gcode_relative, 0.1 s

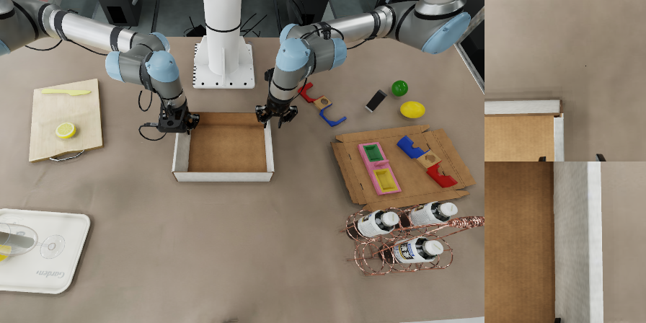R 358 -156 35, 0 0 -100, -6 -100 0, 35. L 371 167 83, 0 0 -100, 4 100 0, 50. Camera 855 -9 799, -43 7 -90, 6 100 5

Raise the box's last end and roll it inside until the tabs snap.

T1 G91 G1 X0.0 Y-1.0 Z-0.3 A-0.1 B0.1 C0.1 S0.0
T2 G91 G1 X0.4 Y10.2 Z10.6 A0.0 B0.0 C6.9 S55.1
